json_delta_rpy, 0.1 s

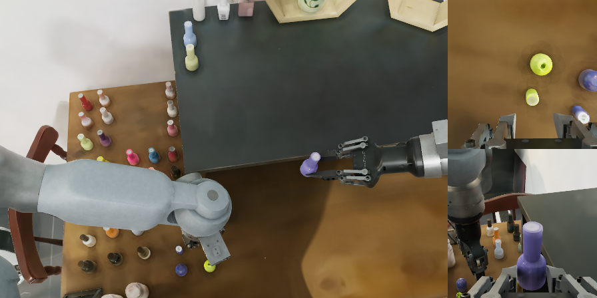R 351 -225 349, 21 86 -47, 97 -24 0, 29. L 285 3 113, 0 0 -100, -31 95 0, 39. Camera 114 -19 995, 42 -6 -91, -14 -99 0

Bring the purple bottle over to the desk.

{"right": {"position": {"x": -11.5, "y": 5.9, "z": -6.2}, "rotation": {"roll": -0.1, "pitch": 0.0, "yaw": 1.0}, "grip": 0.00}, "left": {"grip": 0.39}}
